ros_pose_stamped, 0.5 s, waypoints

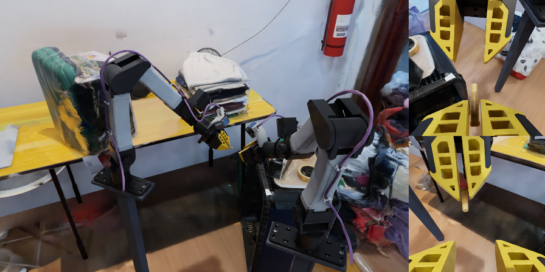R 235 -52 83, 18 88 -44, 98 -21 -2, 30. L 237 17 88, -8 -87 -48, -100 8 2, 6. Camera -568 -247 721, 75 33 -57, 40 -92 0
right_pose: {position: {x: 0.2350, y: -0.0517, z: 0.0831}, orientation: {x: -0.662, y: -0.532, z: -0.406, w: 0.338}}
right_gripper: {position: 0.0296}
left_pose: {position: {x: 0.2365, y: 0.0170, z: 0.0877}, orientation: {x: 0.588, y: -0.629, z: 0.337, w: 0.381}}
left_gripper: {position: 0.0058}

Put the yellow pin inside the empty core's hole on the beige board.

right_pose: {position: {x: 0.2317, y: -0.0500, z: 0.0909}, orientation: {x: -0.649, y: -0.537, z: -0.415, w: 0.345}}
right_gripper: {position: 0.0305}
left_pose: {position: {x: 0.2373, y: 0.0174, z: 0.0896}, orientation: {x: 0.585, y: -0.630, z: 0.341, w: 0.380}}
left_gripper: {position: 0.0000}
